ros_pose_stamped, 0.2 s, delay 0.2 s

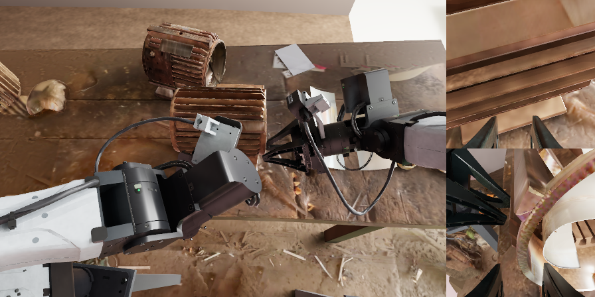R 269 -47 128, -13 95 -30, 93 1 -38, 32. L 242 44 132, 73 -15 -67, -23 -97 -3, 26. Camera 52 -1 554, 45 9 -89, 10 -99 -5
right_pose: {position: {x: 0.2689, y: -0.0473, z: 0.1276}, orientation: {x: -0.640, y: -0.489, z: -0.291, w: 0.516}}
right_gripper: {position: 0.0318}
left_pose: {position: {x: 0.2418, y: 0.0445, z: 0.1320}, orientation: {x: 0.907, y: -0.113, z: 0.404, w: 0.032}}
left_gripper: {position: 0.0258}

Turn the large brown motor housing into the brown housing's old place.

right_pose: {position: {x: 0.2743, y: -0.1005, z: 0.1715}, orientation: {x: -0.671, y: -0.437, z: -0.364, w: 0.476}}
right_gripper: {position: 0.0479}
left_pose: {position: {x: 0.2034, y: 0.0566, z: 0.1631}, orientation: {x: 0.893, y: -0.198, z: 0.399, w: 0.072}}
left_gripper: {position: 0.0479}
